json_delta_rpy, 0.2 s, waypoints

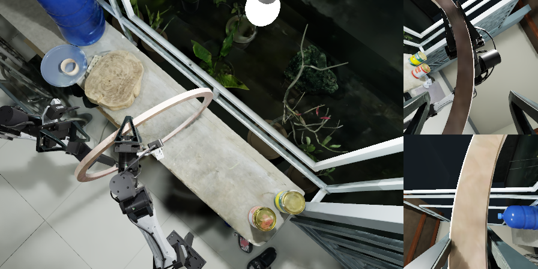R 259 47 590, 74 64 20, 11 19 -98, 34. L 104 138 552, 37 -92 12, -50 -9 86, 98. Camera 241 -253 1352, 17 15 -97, 67 -74 0

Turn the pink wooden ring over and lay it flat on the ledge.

{"right": {"position": {"x": -1.5, "y": -3.9, "z": 5.2}, "rotation": {"roll": 0.2, "pitch": -0.9, "yaw": -0.1}, "grip": 0.00}, "left": {"position": {"x": 0.0, "y": 0.0, "z": -0.2}}}
